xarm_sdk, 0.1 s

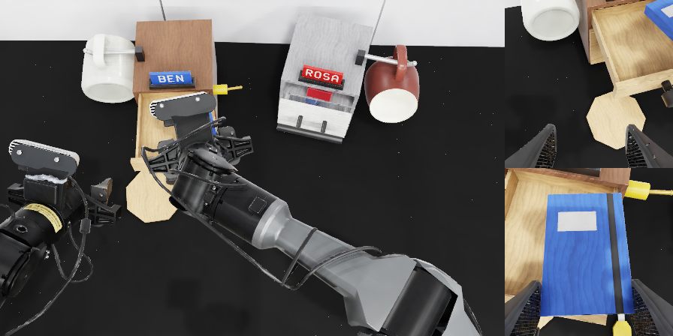R 378 60 166, 62 11 -78, 20 -98 2, 58. L 306 212 192, 69 -16 -71, -23 -97 -1, 49. Camera 22 -14 884, 40 -1 -92, -2 -100 0
right.set_servo_cartesian([377.9, 60.2, 166.1, 178.3, -39.1, 12.6])
right.set_gripper_position(495)
left.set_servo_cartesian([305.8, 211.6, 191.7, -179.3, -44.9, -13.8])
left.set_gripper_position(415)

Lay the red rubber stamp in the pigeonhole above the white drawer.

right.set_servo_cartesian([389.2, 83.3, 159.5, 178.1, -42.5, 8.8])
right.set_gripper_position(447)
left.set_servo_cartesian([285.0, 239.0, 187.6, -179.4, -43.5, -13.9])
left.set_gripper_position(407)
